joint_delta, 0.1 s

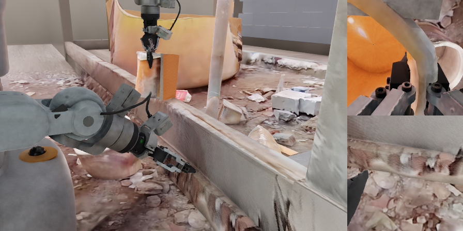R joints -87 68 24 116 19 -29 5, 422 -214 274, 80 13 -59, 16 -99 0, 92. L joints -69 -79 146 -81 -112 31 35, 536 271 433, 0 4 -100, -75 -66 -2, 10. Camera 128 -768 611, 41 85 -32, 90 -44 1

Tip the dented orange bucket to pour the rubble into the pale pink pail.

L501501500502500500499490
